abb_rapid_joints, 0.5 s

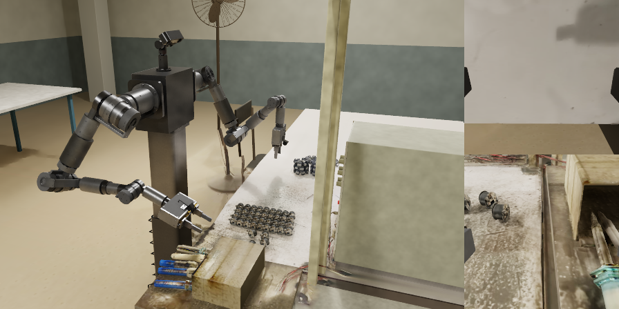R joints 62 -72 -76 -118 28 24 -6, 375 -433 95, 93 -2 -37, -2 -100 -1, 80. L joints -115 -88 104 -109 -12 133 -22, 450 417 97, -3 -2 -100, 3 -100 2, 80. Camera 940 -1680 874, -32 88 -34, 94 34 0
T_ROB_R: MoveAbsJ [61.9,-72.5,-76.1,-117.9,27.6,24.2,-5.9], vmax, fine, tool0;
T_ROB_R: g_MoveTo 80.0;
T_ROB_L: MoveAbsJ [-115.0,-87.8,104.0,-108.8,-12.5,133.2,-21.8], vmax, fine, tool0;
T_ROB_L: g_MoveTo 80.0;

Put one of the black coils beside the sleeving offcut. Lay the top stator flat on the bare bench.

T_ROB_R: MoveAbsJ [77.6,-59.9,-83.0,-112.7,38.2,39.2,-8.1], vmax, fine, tool0;
T_ROB_R: g_MoveTo 78.5;
T_ROB_L: MoveAbsJ [-119.6,-84.7,104.0,-100.2,-15.5,128.1,-15.6], vmax, fine, tool0;
T_ROB_L: g_MoveTo 67.6;
